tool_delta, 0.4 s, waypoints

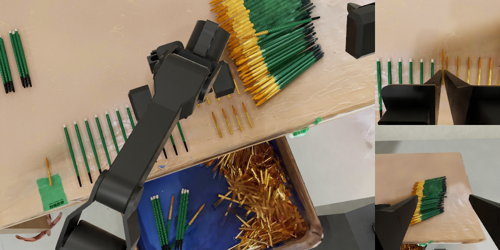R 279 525 318, -25 64 73, 95 2 31, 86. L -16 764 256, -9 96 26, 95 0 33, 2. Camera 805, 0 97 25, 100 0 0

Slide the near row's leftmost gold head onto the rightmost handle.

R500500500500500500501 L543481529500500501498
